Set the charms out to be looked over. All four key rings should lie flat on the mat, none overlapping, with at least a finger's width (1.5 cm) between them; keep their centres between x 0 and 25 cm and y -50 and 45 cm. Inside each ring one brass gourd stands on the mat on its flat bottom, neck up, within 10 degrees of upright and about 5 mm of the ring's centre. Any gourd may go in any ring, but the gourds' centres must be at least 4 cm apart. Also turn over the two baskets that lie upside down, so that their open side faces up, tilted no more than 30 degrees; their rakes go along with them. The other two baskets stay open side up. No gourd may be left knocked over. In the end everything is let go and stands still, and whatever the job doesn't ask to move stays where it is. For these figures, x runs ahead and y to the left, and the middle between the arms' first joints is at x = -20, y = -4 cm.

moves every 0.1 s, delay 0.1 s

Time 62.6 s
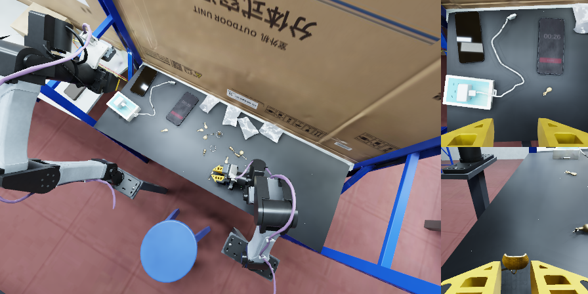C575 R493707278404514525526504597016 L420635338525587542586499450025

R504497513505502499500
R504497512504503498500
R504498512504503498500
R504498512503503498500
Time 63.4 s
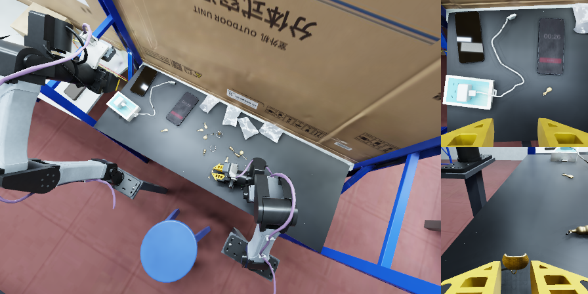C575 R494707280404513525526502597016 L420635338525587542586499450026

R503497507503502499500
R503497506502502499500
R501497503
R500497502
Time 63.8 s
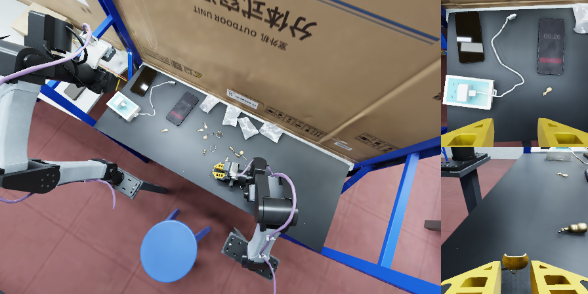C575 R495707281405514527527501596016 L420635338525587542586499450026

R500497502
R500496502
R500496502
R500496501
R500496501
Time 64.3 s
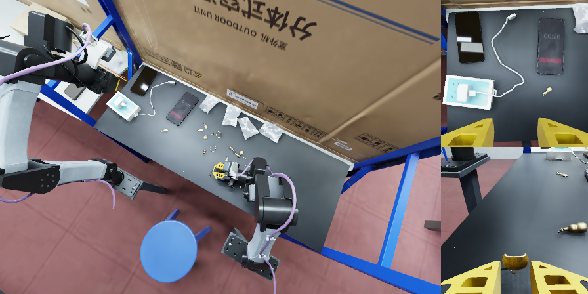C575 R495707281405514527528502596016 L420635338525587542586499450026

R500496501
R500496501
R500496501
R500496501
R500496500
R499496500
R499496499
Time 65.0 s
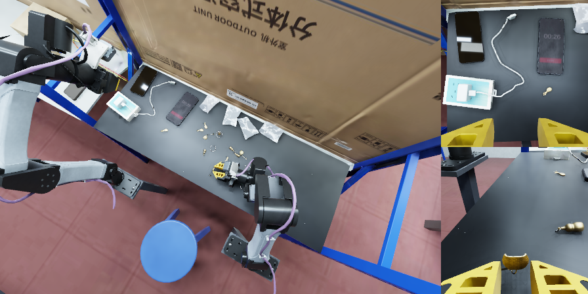C575 R495707282405515528529501596016 L420635338525587542586499450026

R499497499
R499498499
R499499498
R499499498
R499499498
R499499498
R499499498
R499499498
R499499498
R499499498
hold
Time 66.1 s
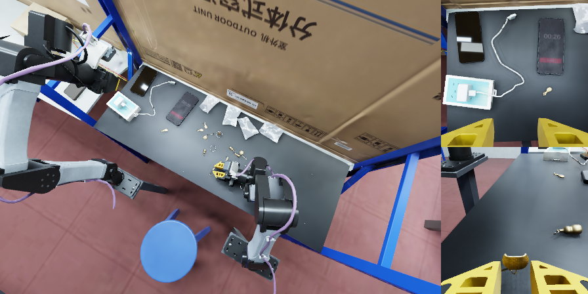C575 R495706282405514528528500596016 L420635338525587542586499450026

hold
R500500499500499500518
R500500499500499500518
R500500500500500500511
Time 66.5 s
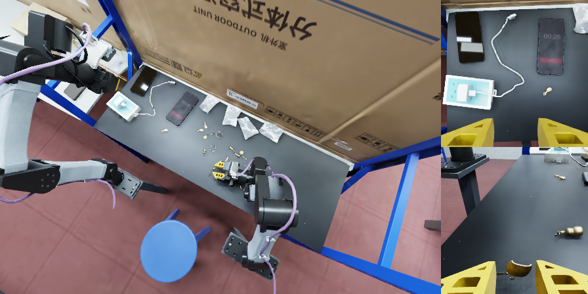C575 R495706282405514528528500596028 L420635338525587542586499450026

hold
R500502500
R500502500
R500496500
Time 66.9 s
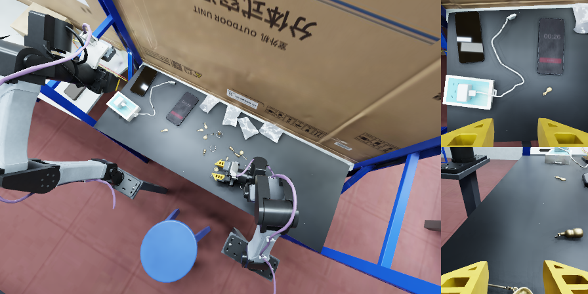C575 R495706282405513527528500596033 L420635338525587542586499450026

R500489500
R503482502499502498500
R507479504497504497500
R516489509494510493500
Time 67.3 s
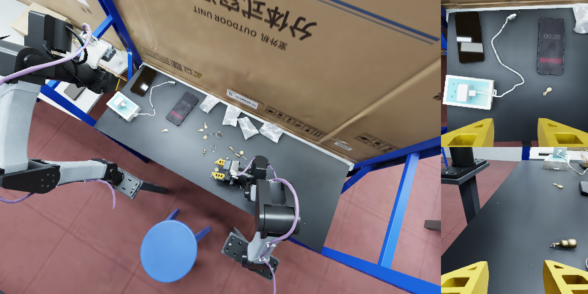C575 R495701282405513528527497596033 L420635338525587542586499450026

R525500516492515490500
R532509522489520487500
R535512526489521485500
R535512526489522484500
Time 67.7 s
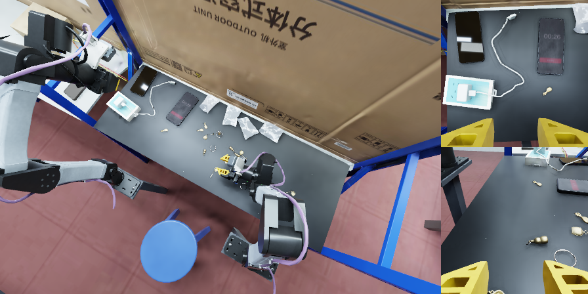C575 R501696287410521538539498592033 L420635338525587542586499450026

R535512526488522484500
R534512523488521485500
R533512523489520486500
R525511516491515490500
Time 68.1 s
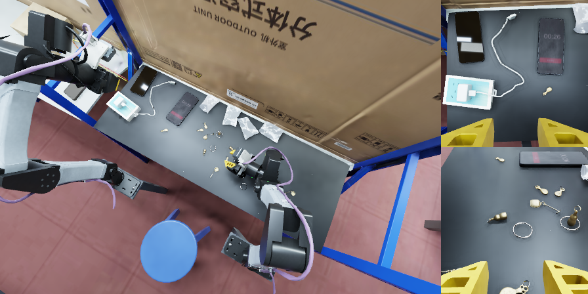C575 R511698293422536552555499584033 L420635338525587542586499450026

R523511514492513491500
R521509513492513492500
R519506513494511493500
R517507512495510494500
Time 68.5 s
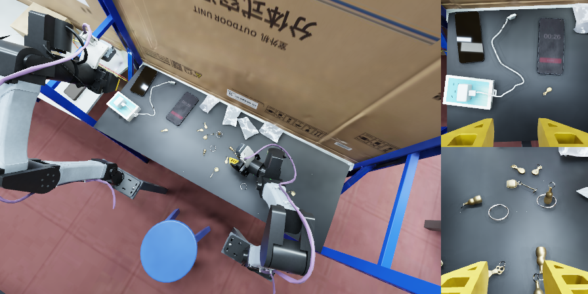C575 R516701297431546557564500577033 L420635338525587542586499450026

R515509510496508496500
R513510510496508496500
R512511509496507497500
R510513508497506497500
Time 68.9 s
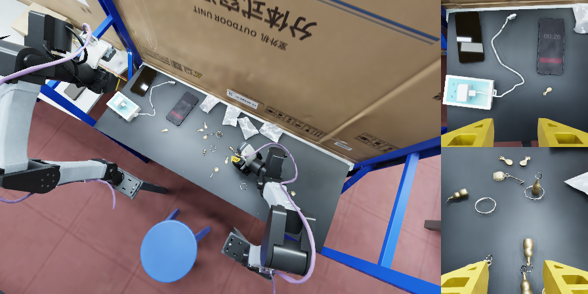C575 R518701298435548559567499575033 L420635338525587542586499450026

R509515507497505498500
R508517507497504498500
R507516507498504499500
R507512507499504498500
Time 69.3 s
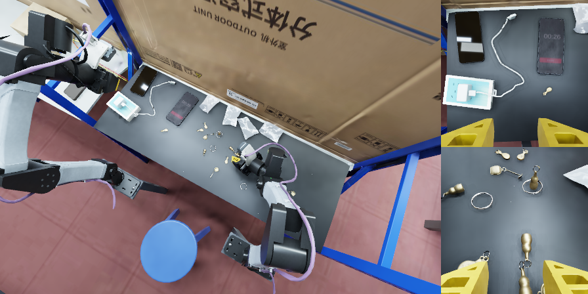C575 R518704298436550558567501574033 L420635338525587542586499450026

R508508508500504498500
R507508508500504498500
R507508507499504498500
R507508507499504498500
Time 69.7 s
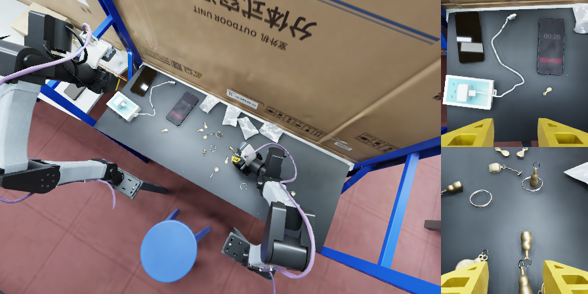C575 R519704298436550559568500573033 L420635338525587542586499450026

R506507506499503499500
R505503505
R503500505
R501498503
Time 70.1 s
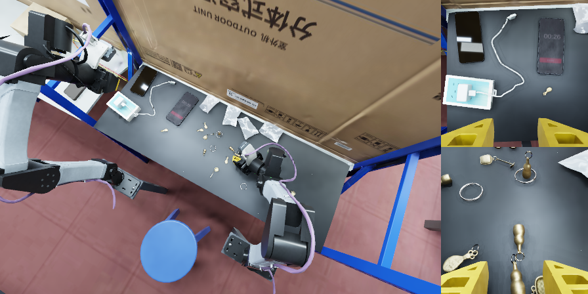C575 R520706299438551560570500572033 L420635338525587542586499450026

hold
hold
hold
hold
R493501504500499500490
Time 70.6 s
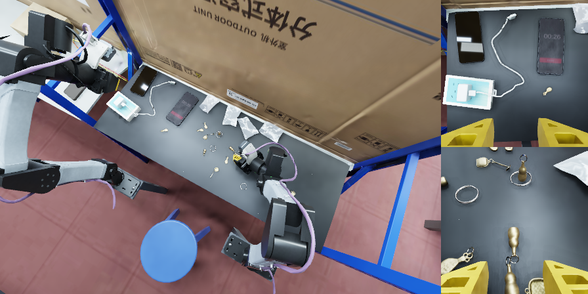C575 R521706300439551560570500571033 L420635338525587542586499450026

R487502509500499500490
R484502512500499500495
R481501513
R483500512
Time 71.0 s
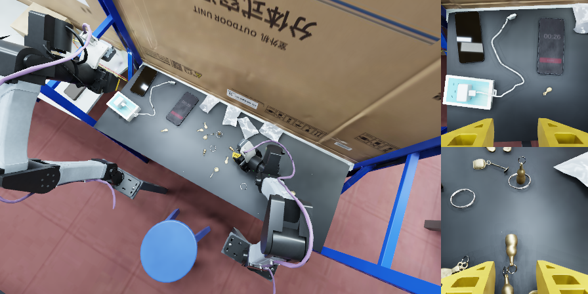C575 R519707302439551560570500571024 L420635338525587542586499450026

R486501511
R490503507
R493506504
R495507502
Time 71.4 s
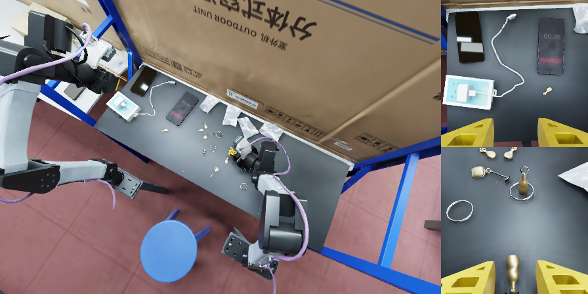C575 R515708305439551560570501571024 L420635338525587542586499450026

R495507501
R495505501
R495504500
R495504500
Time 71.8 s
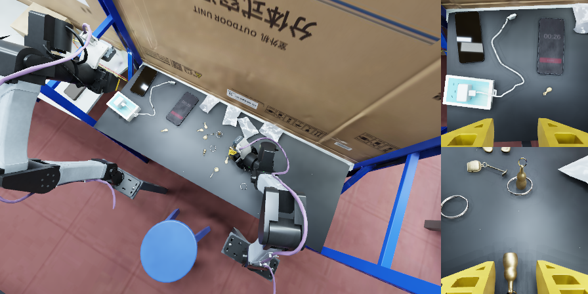C575 R516710306439551560570501571024 L420635338525587542586499450026

R495505499
R494505499
R494504499
R494502498
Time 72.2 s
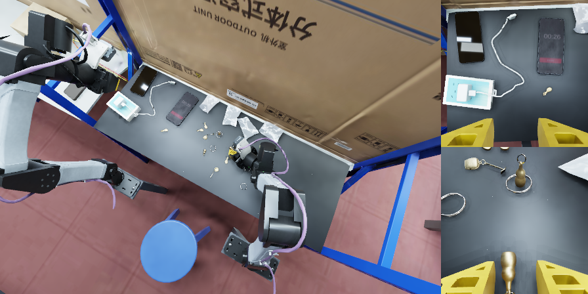C575 R516711306439551560570500571024 L420635338525587542586499450026

R494502498
R494502498
R494502498
R495502497
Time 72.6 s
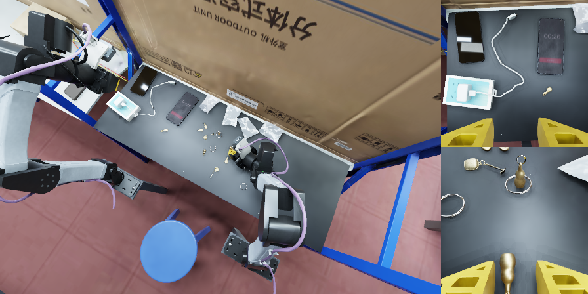C575 R515711306439551560570500571024 L420635338525587542586499450026

R497502497
R499502498
R500502498
R500502497
R500502497
R500502497
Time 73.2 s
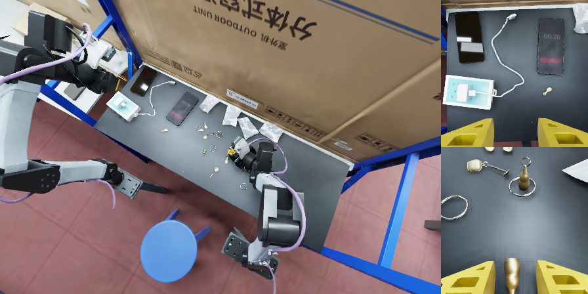C575 R514711306439551560570500572024 L420635338525587542586499450026

R500501498
hold
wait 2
R500500500500500500495
R500500500500500500495
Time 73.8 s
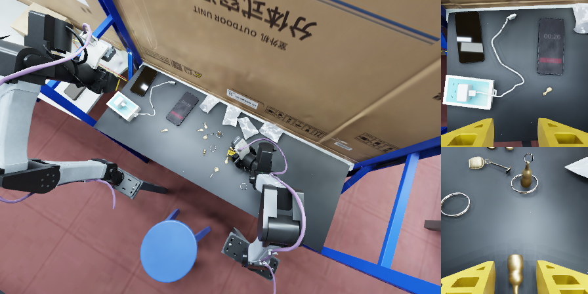C575 R514712306438551560570500572023 L420635338525587542586499450026

R500500500500500500494
R500500500500500500494
R500500500500500500494
R500500500500500500494
